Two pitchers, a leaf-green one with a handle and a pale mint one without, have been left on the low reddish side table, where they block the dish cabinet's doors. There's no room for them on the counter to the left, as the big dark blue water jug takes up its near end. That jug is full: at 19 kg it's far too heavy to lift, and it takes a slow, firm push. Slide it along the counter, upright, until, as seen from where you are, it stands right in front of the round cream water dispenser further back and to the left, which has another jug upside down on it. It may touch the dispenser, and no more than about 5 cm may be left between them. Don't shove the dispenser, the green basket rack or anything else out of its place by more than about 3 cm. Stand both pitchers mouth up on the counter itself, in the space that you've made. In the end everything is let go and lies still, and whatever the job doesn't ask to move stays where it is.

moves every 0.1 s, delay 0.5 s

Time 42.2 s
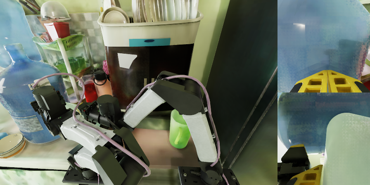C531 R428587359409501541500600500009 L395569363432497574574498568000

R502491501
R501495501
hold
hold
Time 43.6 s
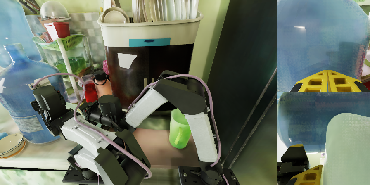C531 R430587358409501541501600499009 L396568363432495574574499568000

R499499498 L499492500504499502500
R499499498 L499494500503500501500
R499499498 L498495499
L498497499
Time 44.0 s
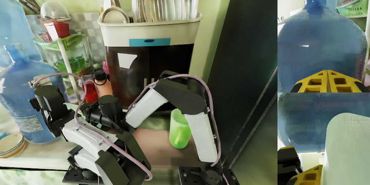C531 R430587358409502541502600499009 L397561362433483572573501568000

L499498500
hold
hold
hold
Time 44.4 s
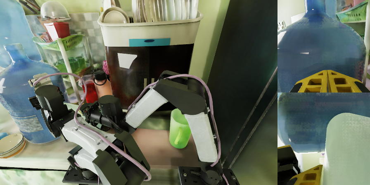C531 R430587358409501541501600499009 L397559362433479572573501568000

hold
hold
hold
R497501502 L498501503
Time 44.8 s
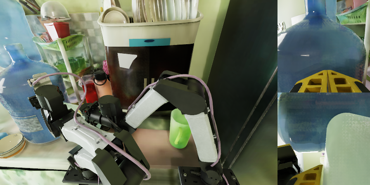C531 R430587358409501541501600500009 L397559362433478571573500568000

R494501504 L496501505
R492500505 L495500506
R490500506501500501492 L496499506
R489499508 L498496505
R490501509 L499494504501500501500
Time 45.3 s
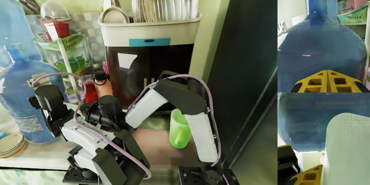C531 R430587358409501541501600500009 L397559362433478571573500569000

R491501510501501500492 L499495504
R491500509 L499495505
R491499510 L498495506
R490499511 L498495506500501500500
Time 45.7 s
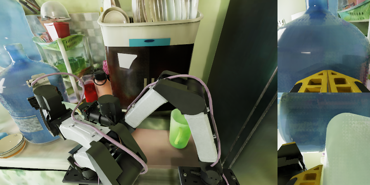C531 R429586358409500541500600500009 L394560363433480571573499569000

R490498512501501501492 L497495507
R490498512 L497495507
R489498512 L496495507
R489498512 L496495508
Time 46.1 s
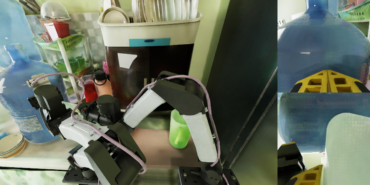C531 R428586358409499541499600500009 L394560364432480571573499569000

R489498513 L496495508
R489497513 L495495508
R488498513 L495495509
R488498513 L495495509
R488498514 L494494509
R487498514 L494495510
R487498515 L493494510
R486498515 L492494510
R486498515 L492494511
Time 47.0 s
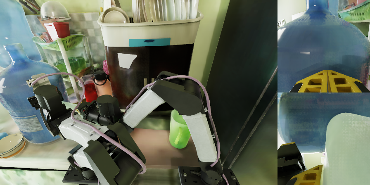C531 R428586358409499541499600500009 L394560364432480571572499569000

R485498516 L491494511
R485499516 L491494511
R485498517 L491494511
R484499516 L490494511
R484499516 L490494511
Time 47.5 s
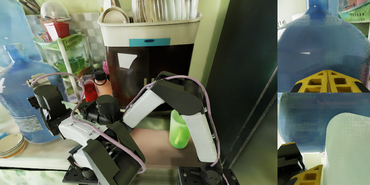C531 R428586358409499541499600500009 L394560364432479571572499569000

R484499516 L490494510
R500500500500500500492 L500500500500500500500
R500500500 L500500500
R504501498 L501501498
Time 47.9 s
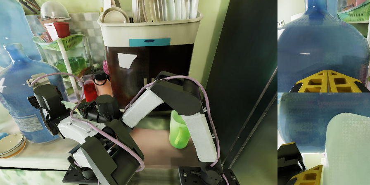C531 R427586359409499542499600500009 L394560365433479572573499568000

R503500500 L504502497
R502500500 L504501496
R502498500 L503502497
R501496501 L500505499
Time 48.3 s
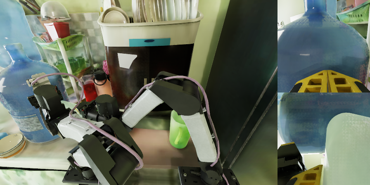C531 R427586359409499542499600500009 L394560365434478572574500568000

R501497500 L499508500498500497500
R501496500 L499507500498500497500
R499496502 L500509504493498493500
R496495503500499499492 L501509508489496489500
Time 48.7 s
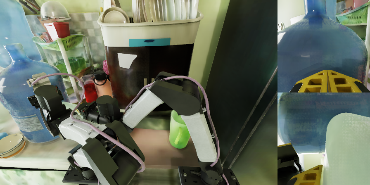C531 R427587359409500542500600500009 L395559364434476572574500568000

R495494504 L500504508491496491500
R493493506501500500492 L496498504494496496500
R491491507 L491502500495495498500
R490490509 L491503502496496499500
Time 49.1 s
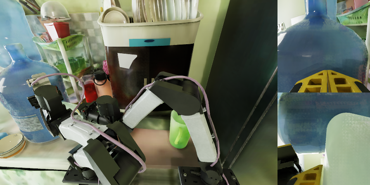C531 R427587359409500542500600500009 L394560364434478571573499568000

R490492511501501501492 L493498502497497500500
R489491513 L492498503497497500500
R489490514 L491499503497497500500
R488490515 L491499504497497500500
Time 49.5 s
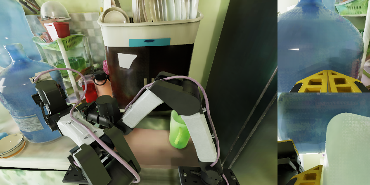C531 R427587359409500542500600500009 L396562367433489573574497568000

R488490515501501502492 L490499505497497500500
R488489516502501502492 L490500505497497500500
R488490516502501502492 L489500504497497500500
R487490516502501502492 L489499504497497500500
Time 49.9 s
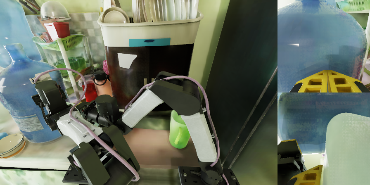C531 R427587359409500542500600500009 L395563367432491573573497568000

R487490516502501502492 L489499505497497500500
R487490516502501502492 L489499506497498500500
R487490516502501502492 L489499506497498500500
R486490517502501503492 L489499507497498500500
R486490517502501502492 L488499507497498500500
R486490517502501503492 L488499507497498500500
R485490517502501503492 L488499507497497500500
R485490517502501503492 L487499507497497500500
R485490516502501503492 L487499506497497500500
R484490516502501503492 L486499506497497500500
R484491517502501503492 L486499506497497500500
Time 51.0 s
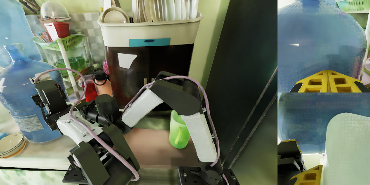C531 R427586360409501542500600500009 L395563368432491573574497568000

R484491516502501503492 L486499506497496500500
R484491516502501503492 L485499506497496500500
R483491516502501503492 L485499506497496500500
R500500500500500500492 L500500500500500500500
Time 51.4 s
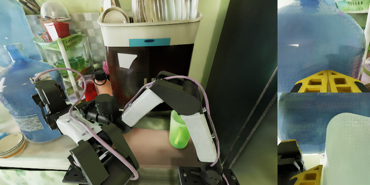C531 R427586360409501542501600500009 L395563368433491574574497567000

L500500500
R501501500 L500500498
R504500498
R504500498
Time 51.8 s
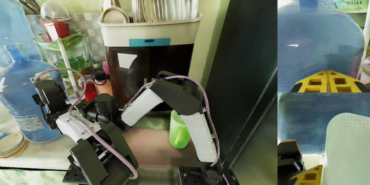C531 R426586361410501543501600500009 L395563369434491574575497566000

R503499499
R501495500
R501493500
R501493500 L500498499
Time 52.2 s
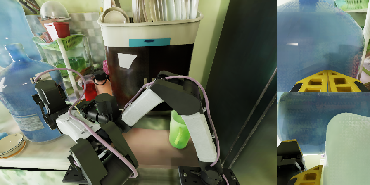C531 R427586361410501543501600500009 L395564369434491575575497566000

R501493500 L500497500
R501493500 L500498500
R501494500 L501498500
R500496500 L501498500
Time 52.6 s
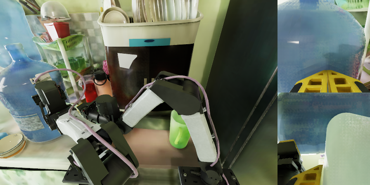C531 R427588360410503543503600499009 L395564369434492574575497566000

L501498500
hold
hold
hold
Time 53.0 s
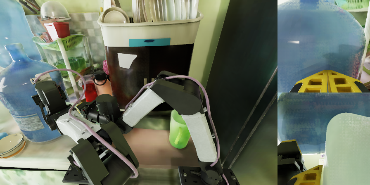C531 R428587360410502543502600499009 L395564369434492574575497566000

R501500500 L501499499499500500500
R502500499 L503499497
R503497496500499500492 L505494493501499502500
R504493494501498501492 L505490490502498504500
R503491494 L502493491501498504500
R501491494 L498498492500497503500
R499495495 L497503496
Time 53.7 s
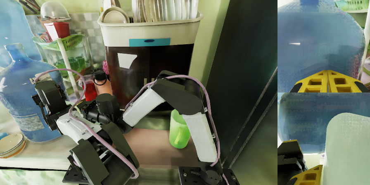C531 R428586360410501543501600500009 L395563368434490574575498567000

R499500495 L499502499
R498502495
R498502495
R498503495
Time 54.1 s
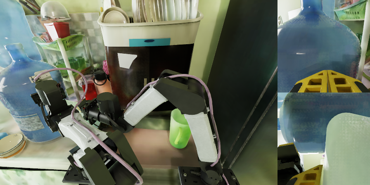C531 R429584360410500543500600500009 L397559366433484573574498567000

R498502495
R498502496
R499502497
R499502499
hold
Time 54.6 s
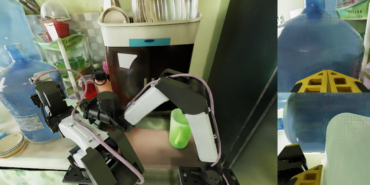C531 R429582360410499543499600500009 L396560365432484572573498568000

hold
hold
hold
hold
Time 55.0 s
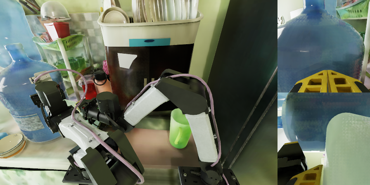C531 R428583359409499542499600500009 L396560365432484572573500569000

hold
R496499502 L496500503
R492499504 L493500507
R490498506 L492500508
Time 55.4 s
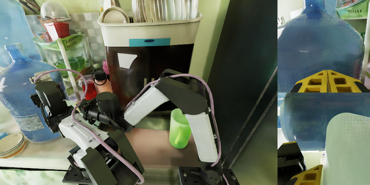C531 R428583359409500542501600500009 L396560365432484572573500569000

R488498507500500502492 L493500508
R488503510 L496495504
R487510513500501500492 L498490503
R486511515 L498489503
R484510516500502500492 L498489503
R482509518 L498488503
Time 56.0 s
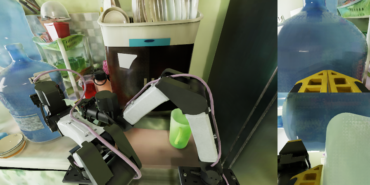C531 R427580359409498541499600501009 L394561366432486572572500569000

R481509519 L497487504
R481508520500502501492 L497487504
R480508521 L497486504
R480508521 L497486504
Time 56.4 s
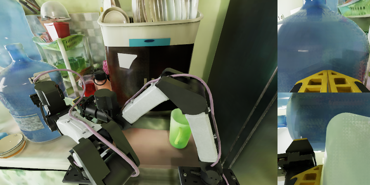C531 R427579359409497541498600501009 L394561367431486571572500569000

R480508521 L496486505
R479508522 L496486505
R479508522 L496486505
R479508522 L495486505
R478509522 L495486506
R478509523 L494486506
R477509523 L494486506
R477509523 L494486507
R477509523 L493486507
R476509524 L493486508
R476509524 L493486508
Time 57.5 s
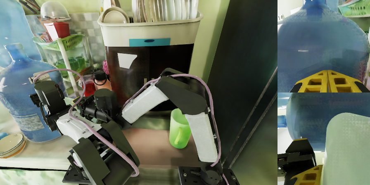C531 R426579359409497541498600501009 L394561367431486571572500569000

R476510524 L493487508
R476511524 L493488508
R476511525 L493488508501502502500
R475511525 L492488508
R475512525 L492488509
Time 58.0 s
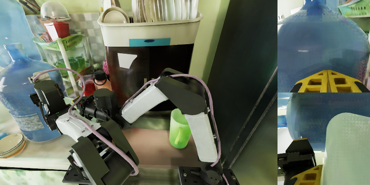C531 R426578359409497541497600501009 L393561367431486571572500569000

R474512526 L492488510
R474513526 L492489510
R474513526 L492489510
R474514526 L492489510
